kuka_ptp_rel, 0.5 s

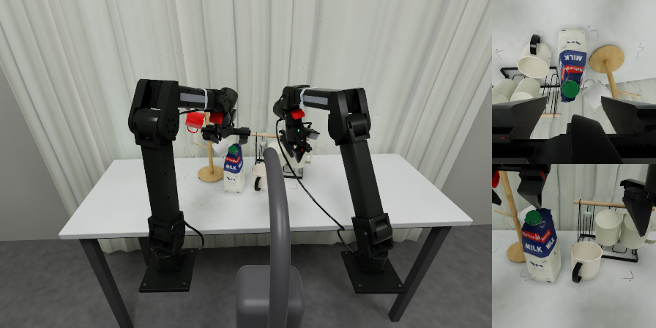R joints 23 124 113 -78 10 88, 400 -119 195, 8 -15 -99, 90 43 0, 42. L joints -21 97 78 -37 -9 -8, 418 128 246, 55 -9 -83, 17 98 1, 82. Camera -452 60 684, 85 0 -52, 1 -100 0

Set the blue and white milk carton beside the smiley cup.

END
